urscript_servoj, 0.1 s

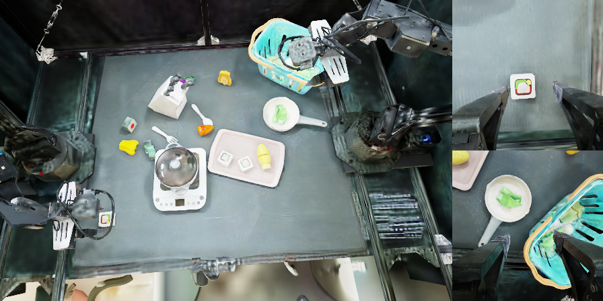R joints -30 -35 34 0 70 -44, 125 -251 224, 17 30 -94, 95 22 24, 51. L joints -69 -20 55 30 48 -92, -186 316 72, -3 -40 -92, -100 -5 5, 52. Camera -300 -20 808, 36 -2 -93, -7 -100 -1
servoj([-0.5161, -0.6091, 0.5930, 0.0081, 1.2199, -0.7636]) # right
rq_move(45) # right
servoj([-1.2102, -0.3451, 0.9606, 0.5219, 0.8337, -1.6066]) # left
rq_move(44) # left

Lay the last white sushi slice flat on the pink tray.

rq_move(41) # right
servoj([-1.2063, -0.3228, 0.9722, 0.5253, 0.8415, -1.6011]) # left
rq_move(41) # left
